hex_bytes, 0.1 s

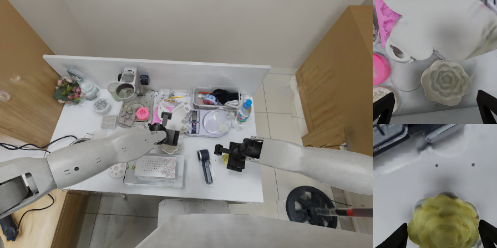R 213 860 192, -15 99 4, 23 0 97, 77. L -96 823 290, 5 96 29, 98 2 -21, 89. Base. Head 0 66. Camera 935, 0 92 40, 100 -1 0

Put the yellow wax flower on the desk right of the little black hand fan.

7B07678018008008009927F780D82682380078101C800800800800800
